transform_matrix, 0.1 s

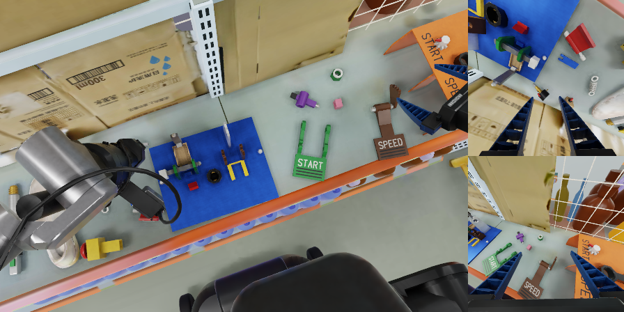R 338 -418 167, 75 30 -59, 37 -93 0, 101. L 397 176 93, 19 -8 -98, -47 87 -17, 49. Camera 205 11 846, 18 -6 -98, -33 -94 0
right matrix: 0.545 0.373 0.751 0.338 0.221 -0.928 0.300 -0.418 0.808 0.003 -0.589 0.167; gripper: 0.101
left matrix: -0.863 -0.465 0.195 0.397 -0.487 0.870 -0.081 0.176 -0.131 -0.165 -0.977 0.093; gripper: 0.049

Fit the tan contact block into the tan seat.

left matrix: -0.911 -0.351 0.214 0.417 -0.371 0.927 -0.056 0.208 -0.179 -0.131 -0.975 0.078; gripper: 0.050
